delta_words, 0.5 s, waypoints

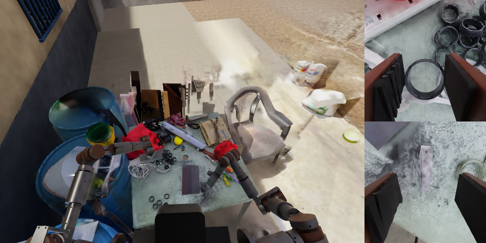R 179 1158 557, -12 99 9, 63 0 78, 47. L -230 1163 722, -10 92 37, 97 1 25, 32. Camera 1256, -1 73 68, 100 2 0

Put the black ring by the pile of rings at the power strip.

R left 6 down 70 away 2 tipnear 5 cw 1 tipright 7 close 4 L left 25 down 40 away 30 tipright 1 close 10
